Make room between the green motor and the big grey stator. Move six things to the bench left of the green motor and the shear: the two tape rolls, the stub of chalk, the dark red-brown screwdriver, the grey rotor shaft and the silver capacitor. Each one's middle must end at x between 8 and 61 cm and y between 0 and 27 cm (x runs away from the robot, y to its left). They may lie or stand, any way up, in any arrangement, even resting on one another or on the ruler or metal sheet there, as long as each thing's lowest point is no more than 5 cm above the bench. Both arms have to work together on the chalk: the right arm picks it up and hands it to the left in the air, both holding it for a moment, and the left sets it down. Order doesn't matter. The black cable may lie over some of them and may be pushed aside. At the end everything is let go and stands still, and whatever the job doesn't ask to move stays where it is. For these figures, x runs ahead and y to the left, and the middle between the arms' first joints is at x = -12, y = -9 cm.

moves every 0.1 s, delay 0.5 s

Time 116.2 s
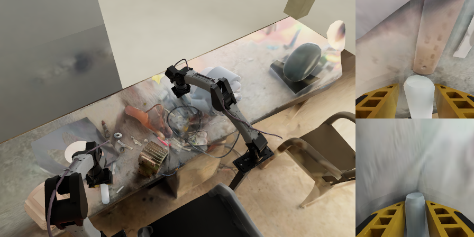C555 R508756479505593537585476547024 L413754339503599489598499519044

R489486510508500506490 L499484503
R488479514511500507490 L499477505
R489471515513500507490 L498468513504499500500
R488463517515501508490 L498462517507499500500
R487454519518501508490 L501454521510497497500
R486446522520502509490 L503449523512495494500
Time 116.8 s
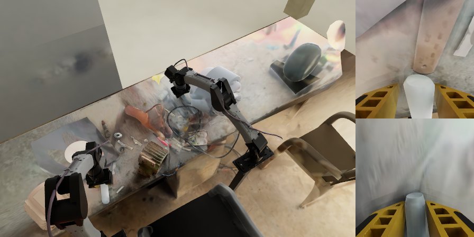C555 R505755481502592540585478547024 L414754338503599486598499519044

R486432520522502509490 L506445525515493491500
R486420517522503509490 L508443525516491488500
R489408509521503508490 L509442523516490486500
R490396503522503509490 L509441522516490486500
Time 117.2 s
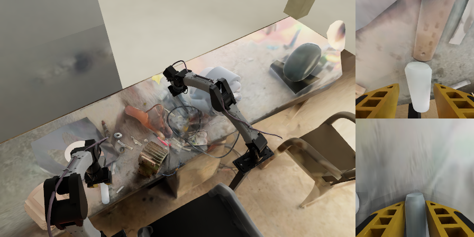C555 R500755484495588548586480546024 L414748338504598483598499519044

R487381498523503512490 L513442523517490486500
R489373492523503513490 L515442525519489486500
R492372482522504512490 L519445528520488486505
R495374473521505511490 L522447529519488485505
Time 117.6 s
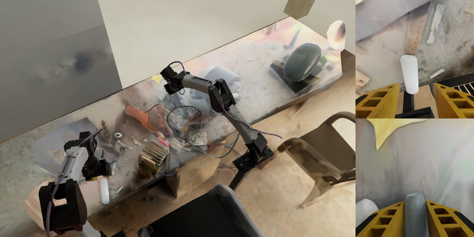C555 R494752487489581558587480545024 L416735343512599491597490523044

R498377463520506511490 L526453532518488485500
R502378458519506511490 L529457536519488486500
R500389452513504517490 L535462536518489486500
R500402448506502522490 L537464534517489486500
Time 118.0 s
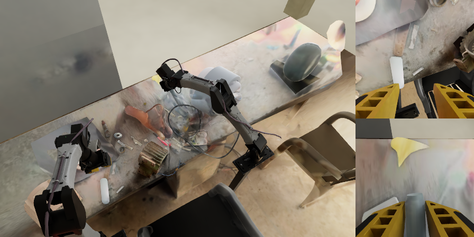C555 R486736483483572567587480544024 L420722348525597505592475529045

R496427447494499527490 L538466530515489485500
R491449445484495530490 L538470526512490484500
R488466444475492531490 L540473520510491482500
R485474441470491531490 L540474517509492482500
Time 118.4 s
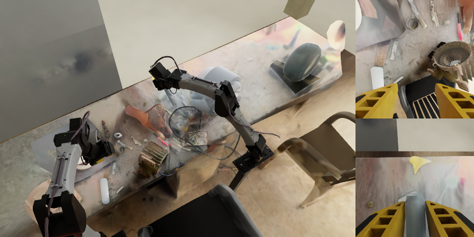C555 R478716468477564573587480544024 L426715358534591523585460534048

R486471436466490531490 L542472513507493481500
R488465430464489530490 L542469511507494480500
R493457426462489528490 L543467508507495480505
R497452424461488526490 L543467504505496479505
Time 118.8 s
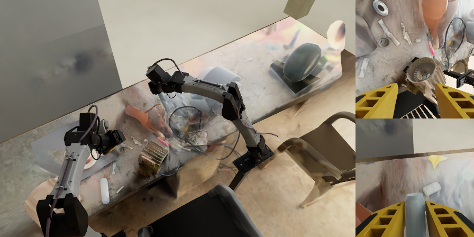C555 R471708447459567562586506551024 L439709371542580543576443532048

R501450433465490523490 L537469500504498481500
R505449442470491519490 L530471498503499483500
R507450458478494515490 L520475496502499487500
R508450470484495514490 L515476495502500490500
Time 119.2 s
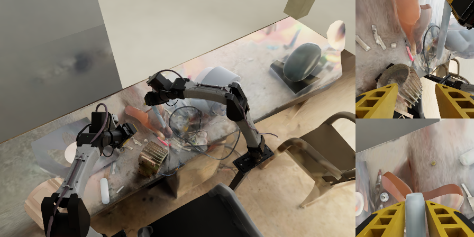C555 R466715430443575534579537550024 L451706377550570551566431530049

R507450483491497513490 L509479494502500493500
R507450492496499511490 L505480495503500495500
R507450497499500511490 L503481495504501496500
R507450499500500511490 L502481495504501497500
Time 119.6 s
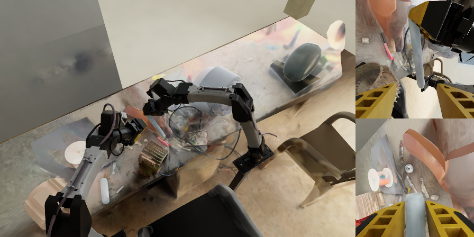C555 R464716410432573502568563537024 L462702380559559555553420529052

R507450499501500511490 L502480495504501497500
R507450500501500511490 L502480495504501497500
R506453501502501510490 L502483496504501498500
R505463501502501508490 L501490497503501499500
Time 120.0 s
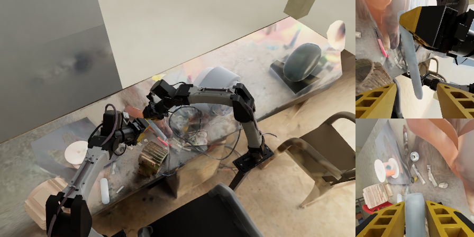C555 R464716405430571492566568531024 L465701380561557554549418531052

R503476502502501505490 L501496499
R502489502
R501498502
hold
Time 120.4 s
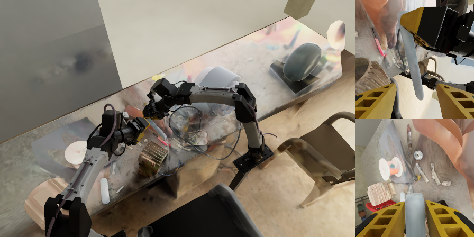C555 R465709403427568491563571531024 L465697378563555556547417529052

hold
L506502506497497499500
L512504511495495498500
L517507518494492497494
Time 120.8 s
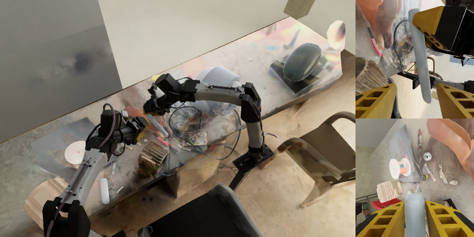C555 R466703403424564492559574532024 L465696378563554556547416527052

L515509524494490497494
L512511525494489498500
L508510523494490499500
L504506520497492500500
L502505519498493500500
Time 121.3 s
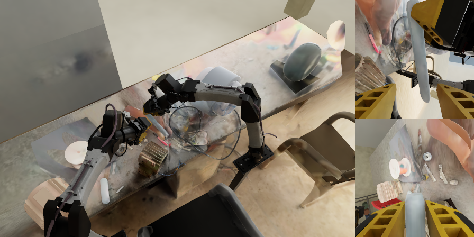C555 R466703403424564492559574532024 L469696378564554555545416529051

L502505518499495501500
L503507518500496501500
L503508517500496502500
L501507515500496502500
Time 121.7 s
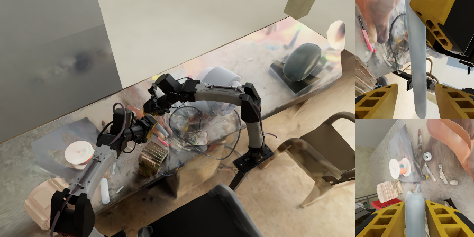C555 R466703403424564492559574532024 L474699381563555555541416537047

L501507515500496502500
L501506516500497502500
L501505515500497502500
L500504513500497501500
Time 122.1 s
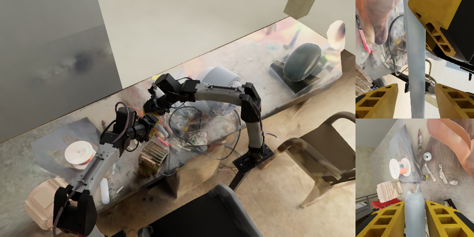C555 R466703403424564492559574532024 L476700384562555556539416538047

L498503511500497501500
L498503511500497501500
L498504511500497502500
L498504511500497502500
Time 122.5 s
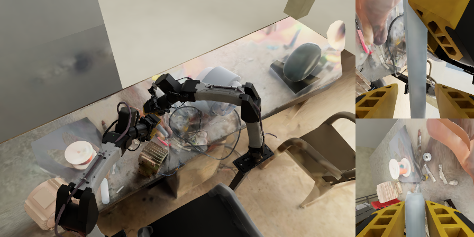C555 R466703403424565492559574532024 L477702385562555556539417539047

L498503509500498502460
L498502505500498501460
L499500503500499501475
L499500502500499501479
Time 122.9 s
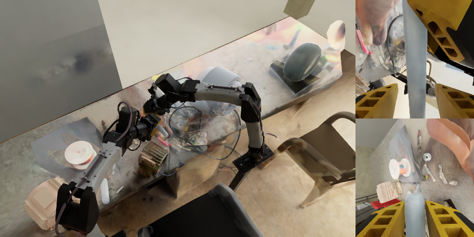C555 R466703403424565492559574532024 L478702385562555556539417539047

L499500502500499500479
L499500501500499500479
hold
hold
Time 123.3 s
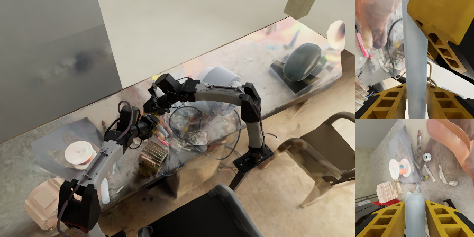C555 R466703404424565492559574532024 L477703387560556557539417540022

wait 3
R499500499499500500516
R500500499499500500516
R500500499499500500514
R499503499 L501495498
R499506500 L503492496502503499490
R499506500 L503492496502503499490
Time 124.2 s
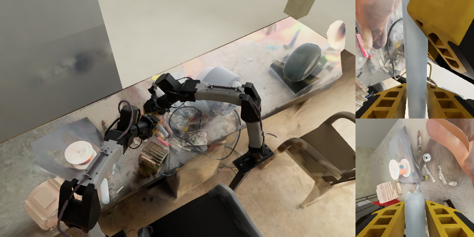C555 R466703404424565492559574532024 L477703388560556557539417540022

R509498502 L503492496502503499490
R519489503 L503492496501503499490
R516490502509490498500 L492494492501503503490
R508492501519481497500 L481495489500503507490
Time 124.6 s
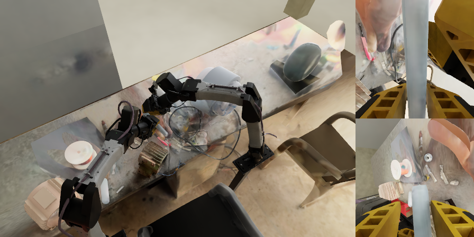C555 R466701404423564492559575531039 L476705389557558559539418542022

R489508498527472497500 L462494480500504514490
R472521496531467498500 L447491474500504519490
R466544493532464494500 L440487469501506521490
R467557487532462492500 L442487467502508523490
R470555486533462494500 L447496464500510524490
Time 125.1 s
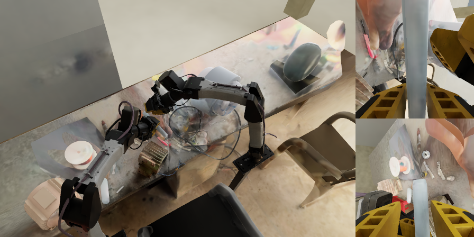C555 R470699403426567490560572535039 L476707387557561555542421544022

R474551489534462496500 L450505463498511525490
R478550492533463496500 L455521465496512526490
R481554494533464496500 L458537465493512527490
R485557495532465495500 L465555468490511528490
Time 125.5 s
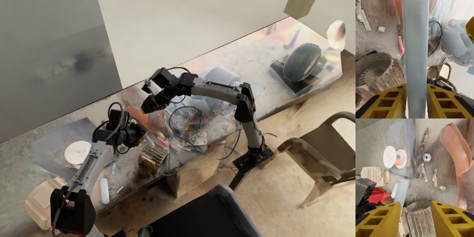C555 R463703401433573486543554572039 L458707374546577544559436550022

R489559496532465494500 L469566470488510528490
R492558497532465493500 L472569473489509528490
R493558497531465493500 L475569476490509528490
R495552498527470493500 L479561476490508525490
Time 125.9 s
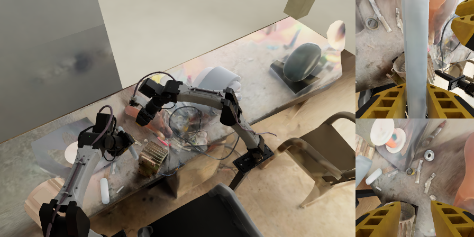C555 R456713398439578484517532593039 L447708364535586537575451545022

R497547498523474493500 L479554477490506522490
R499538500518480494500 L481542480492504518490
R500531500514485495500 L483532484493503515490
R500525501509490496500 L487523488494502511490
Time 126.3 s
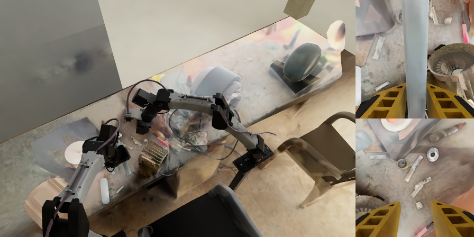C555 R453728395448584489481501598039 L439728355514596525589477539022

R500523500506494496500 L489518491495501509490
R500523499504496496500 L490515492496500507490
R500523499503497496500 L491515491496499507490
R500523499503498496500 L492515491495499506490
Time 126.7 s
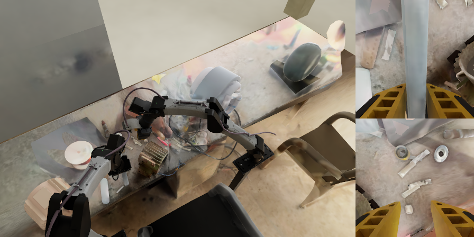C555 R452736395452588493460486591039 L437738350502598519594492533022

R500523498502498496500 L492514491495499506490
R500520498502499496500 L493511493496499505490
R500511498 L495507495498499503490
L497503498
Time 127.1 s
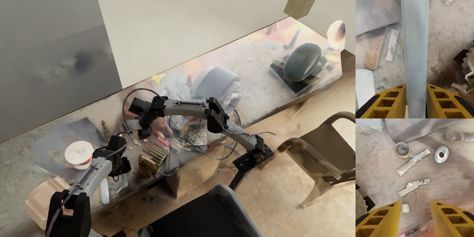C555 R452736395452588494457483589039 L436739350500598519595494532022

R499496501
R500496501
R501498501
hold
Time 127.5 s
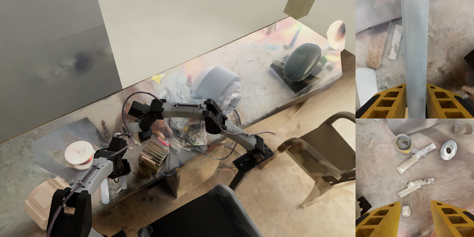C555 R452743394456590495455483588039 L434742348495599515595500533022

hold
hold
hold
R504503500499501499500 L501503500500500500506
